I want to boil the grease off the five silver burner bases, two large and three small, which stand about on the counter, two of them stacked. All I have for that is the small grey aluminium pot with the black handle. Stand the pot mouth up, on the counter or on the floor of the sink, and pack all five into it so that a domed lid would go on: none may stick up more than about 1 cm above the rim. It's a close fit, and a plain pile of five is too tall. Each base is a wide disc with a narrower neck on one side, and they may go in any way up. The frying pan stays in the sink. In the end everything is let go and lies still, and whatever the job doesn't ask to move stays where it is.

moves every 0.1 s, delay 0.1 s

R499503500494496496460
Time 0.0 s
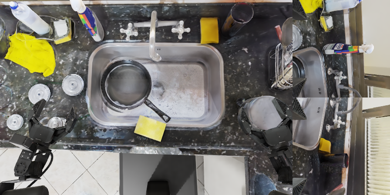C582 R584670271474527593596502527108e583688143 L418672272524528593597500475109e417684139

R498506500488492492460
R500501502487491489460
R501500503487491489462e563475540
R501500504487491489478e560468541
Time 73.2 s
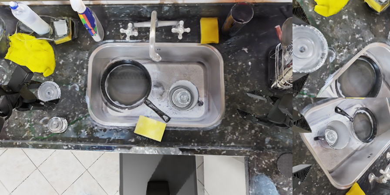C582 R579684269446576535554499584067e633628164 L401691278526593527574499433094e371626186

L535497499502510498490
L537498500502509498490
L536499500502508499490
L536501499502508499490
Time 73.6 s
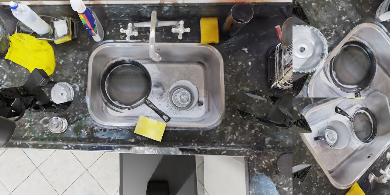C582 R579684269446576535554499584067e633628164 L416691277531592525565499424094e372629189

L535502499502508499490
L535502499501508499490
L535502500501508499490
L537502498501508498490
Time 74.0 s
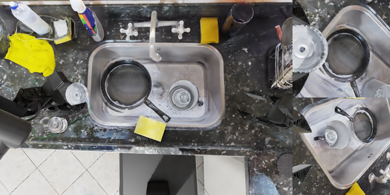C582 R579684269446576535554499584067e633628164 L430692277535591523556499417094e373635195

L536502498501508499490
L535503499501508499490
L536503498501508499490
L535503498501507499490
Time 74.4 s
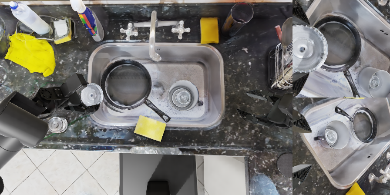C582 R579684269446576535554499584067e633628164 L444694276539590519547499412094e377641203

L536502498501508499490
L536502499501508499490
L536502498501508499490
L536503498501508499490e512502521
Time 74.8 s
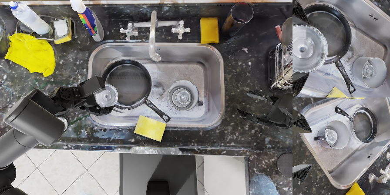C582 R579684269446576535554499584067e633628164 L459696275542589516537499407094e382645211

L535503498501508499490e513500521
L534503500501508500490
L535504501501507500490
L535506500500507501490
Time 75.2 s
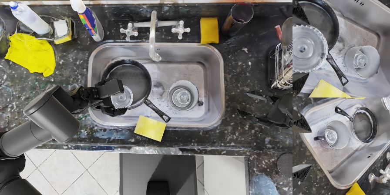C582 R579684269446576535554499584067e633628164 L474698274544589512526499404094e389647220

L534507501501507501490
L534507501501507502490e522496524
L533508502500507503490e523493525
L533508504500507503490
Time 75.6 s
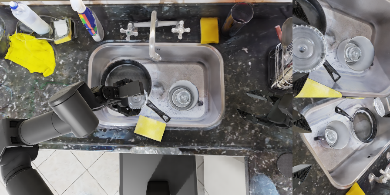C582 R579684269446576535554499584067e633628164 L487701274543590508517500401094e399648230

L533510503500507504490
L533511503500507504490
L532511504500507505490
L531512504500506506490e534486522
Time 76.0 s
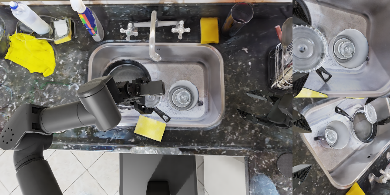C582 R579684269446576535554499584067e633628164 L501706275538593503508500400094e411646239

L532513504501506506490e536485521
L531512507501506506490
L531513506500506506490
L531513505500506506490
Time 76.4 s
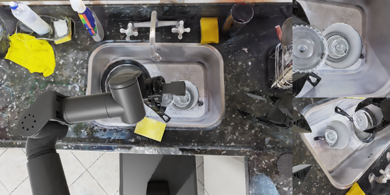C582 R579684269446576535554499584067e633628164 L514711277530595500499500400094e426642247

L531513505501506505490
L518507504501504503490
L515506504500503503490e522487505
L517507506500503504490e527486505
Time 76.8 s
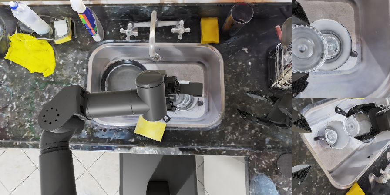C582 R579684269446576535554499584067e633628164 L523716278525597498493500400094e439639250

L519507505501504504490
L510504503501502502490
L507504502501501501490
L508505502
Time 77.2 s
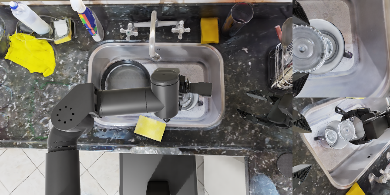C582 R579684269446576535554499584067e633628164 L529718279521598498489500401094e447637251

L510506501500502501490
L507506501
L506505501
L506504501
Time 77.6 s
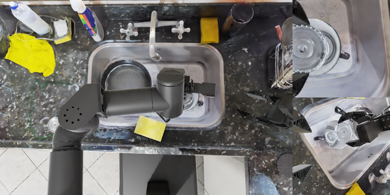C582 R579684269446576535554499584067e633628164 L532720279520598497488500401094e451637250

L506504500500501501490
L506504501e509497500
L504502501
L501500502
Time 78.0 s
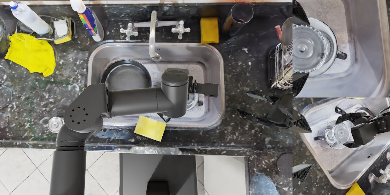C582 R579684269446576535554499584067e633628164 L534722279519598497487499401094e453637250

hold
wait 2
L498507501
L497513501
L496516501
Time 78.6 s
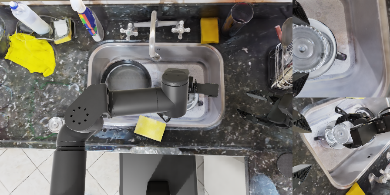C582 R579684269446576535554499584067e633628164 L534724279520598497487500401094e454638250

L497509501
L498507500
L499508501
L500509500
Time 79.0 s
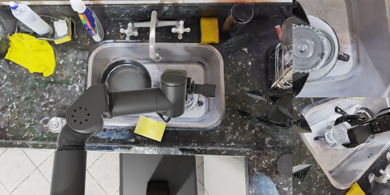C582 R579684269446576535554499584067e633628164 L533728279520598497487500401094e453640250

L500508500
L500508500
L500508500
L500506500
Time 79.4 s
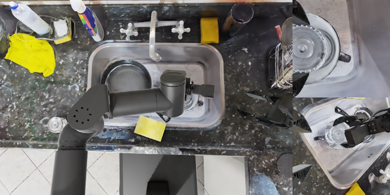C582 R579684269446576535554499584067e633628164 L533731279519598497487500401094e453641249

L501503499
hold
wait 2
L501503500
L501506500
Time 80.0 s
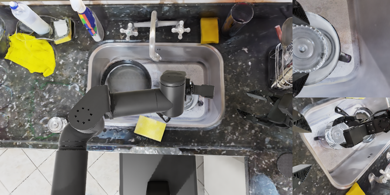C582 R579684269446576535554499584067e633628164 L533732279520598497487500401094e454642249

L501505500
L500502500
L499502499
L499502499
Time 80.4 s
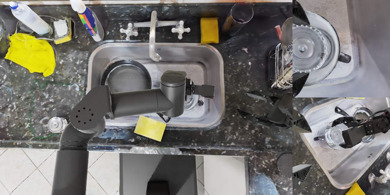C582 R579684269446576535554499584067e633628164 L533732279520598497487500401094e454643249

L499502499
L499502499
L499502499
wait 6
L499501499500500500514
L499501499500500500505
hold
hold
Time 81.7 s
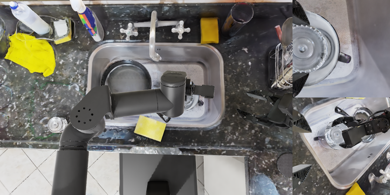C582 R579684269446576535554499584067e633628164 L533732279520598498487500401094e454643249

hold
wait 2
L499486499
L499471499
L501460502500500498500
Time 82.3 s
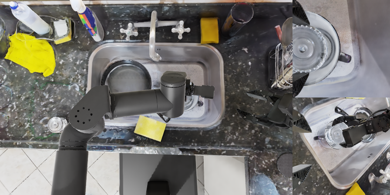C582 R579684269446576535554499584067e633628164 L533728278519598497487499401096e452641250

L500458504500500496500
L497460503500500493500
L497459503500500491500
L498475502500500494500
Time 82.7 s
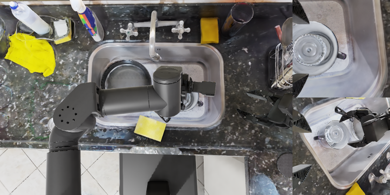C582 R579684269446576535554499584067e633628164 L532713279527596496487500401098e447635251

L501489502
L502497499
L501497499
L501497499
L501497500
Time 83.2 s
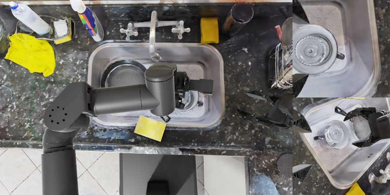C582 R579684269446576535554499584067e633628164 L532711279529596496487500401098e443634251

L501498501
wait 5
L487497497499498496510
L474494494499496492510
L465494494499495490508
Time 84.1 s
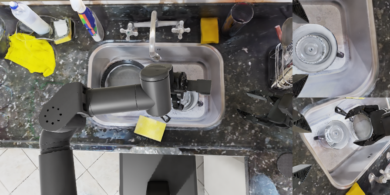C582 R579684269446576535554499584067e633628164 L527709279535594497490501401104e435636249

L467494491499495490500
L468494492499495491500
L469493492499495492500
L468493494500493494500
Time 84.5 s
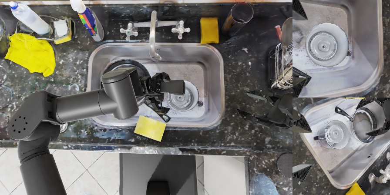C582 R579684269446576535554499584067e633628164 L513706276547588499497500400108e414640242

L467492494500493495500
L467492495500493496500
L467492497500492497500
L468492496500492497500
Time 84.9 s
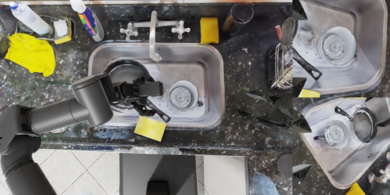C582 R579684269446576535554499584067e633628164 L500702274552585504508500400108e399641233

L467492496500492498500
L466493495500492499500
L466494494500492500500
L466496493500492500500
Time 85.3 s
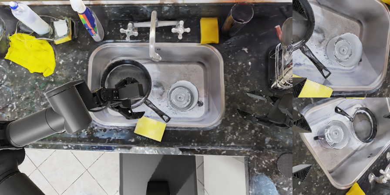C582 R579684269446576535554499584067e633628164 L486698272554584510519499402108e388640222

L466496493500492501500e480498472
L466497492499492501500e482497473
L467497491499492502500
L465498491499492503500
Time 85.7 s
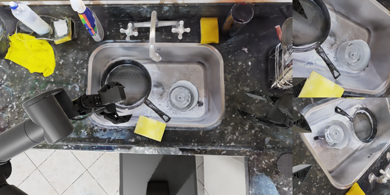C582 R579684269446576535554499584067e633628164 L473697269551585515531499405108e380637211

L466498490499493502500
L466500490499492503500
L466500490498492503500
L466499489498493503500
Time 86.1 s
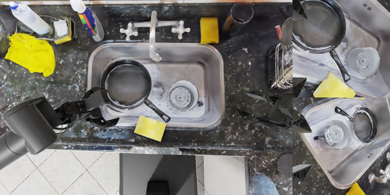C582 R579684269446576535554499584067e633628164 L459696265546587519541498409108e375632200

L466499489498492503500
L468499489498492503500
L466499490499492503500
L466499490499493503500
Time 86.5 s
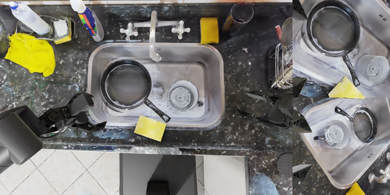C582 R579684269446576535554499584067e633628164 L445695261541589522551498414108e372626188

L466500489498493503500
L467500490498492503500
L466500489499492503500
L467499488498493503500
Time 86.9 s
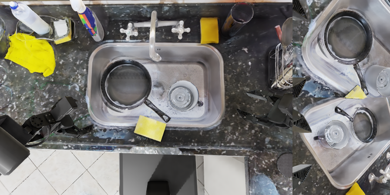C582 R579684269446576535554499584067e633628164 L432694257535590525560498420108e371620177

L466500488498493503500
L466500489498492503500e504479475
L466500488498492503500e506478476
L466501488497492503500
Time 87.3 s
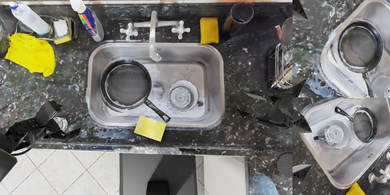C582 R579684269446576535554499584067e633628164 L418693253529592526568499427108e372614167

L465501489498492503500
L479502493499495502500
L482506493497496503500
L481508492496497504500
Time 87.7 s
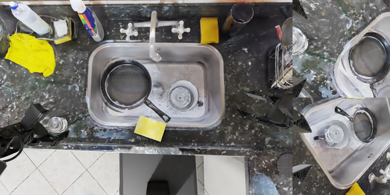C582 R579684269446576535554499584067e633628164 L408693250524594526574500433108e373610161

L480508493496497504500
L489506495497498502500
L492508496497499503500
L493510497496500504500
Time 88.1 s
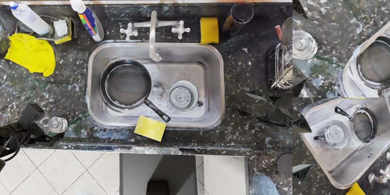C582 R579684269446576535554499584067e633628164 L403696248519596522576500435108e373610162

L494510498496500503500
L495508498497500502500
L494508498498499502500
L495507498498499503500
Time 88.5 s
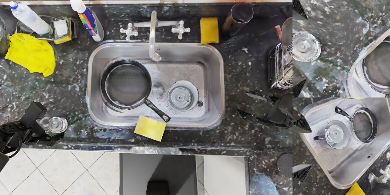C582 R579684269446576535554499584067e633628164 L401699248516597518576500435108e372611166

L495508497497500503500
L497507497497500502500
L497505498
L498502499
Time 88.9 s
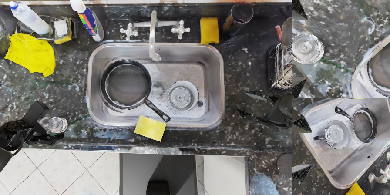C582 R579684269446576535554499584067e633628164 L400701247513598515576500435108e372612168

Le501495500
hold
L499501499
hold
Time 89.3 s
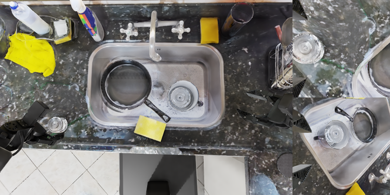C582 R579684269446576535554499584067e633628164 L399701247513598515576500435108e372612168

hold
hold
hold
hold
hold
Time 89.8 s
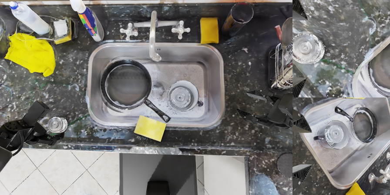C582 R579684269446576535554499584067e633628164 L399702247513598515576500435108e372612168

hold
L497501499500500500460
L495502497500500500460
L496502496500500500460
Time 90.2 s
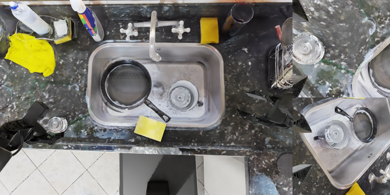C582 R579684269446576535554499584067e633628164 L398702247512598516576501435085e372611168

L499502498500500500460
L501501499499501500460
L501501499499501500460
L500501499500500499460
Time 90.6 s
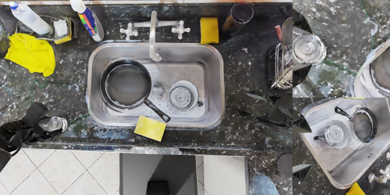C582 R579684269446576535554499584067e633628164 L398702246512598515576501435065e373610166

L500501499500500499460
L507485501504501496490
L514469504508503493490
L521475509507505494490
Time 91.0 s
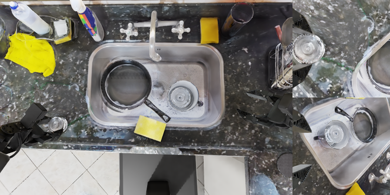C582 R579684269446576535554499584067e633628164 L401696247518596520575499434065e373609165

L529490511504506496490
L535497511502508497490
L533498512502508498490
L535499513502508498490
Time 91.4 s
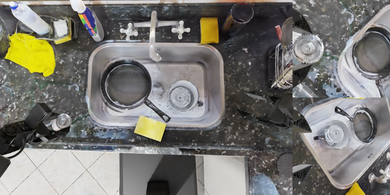C582 R579684269446576535554499584067e633628164 L413694250525595521568498427065e372611167

L535500512502507498490
L535500512502507498490e497515526
L534499512502508498490
L534500511502508498490
